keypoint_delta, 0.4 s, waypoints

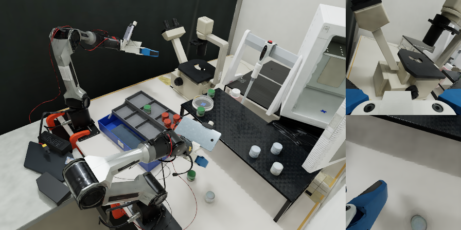R 144 755 592, 40 77 49, 81 -5 -59, 57. L -41 631 1173, 97 16 18, 23 -42 -88, 59. Camera 849, 4 67 74, 100 -7 0

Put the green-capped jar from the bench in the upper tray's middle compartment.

R504522493483517486489518479 L500500500501498496499502504
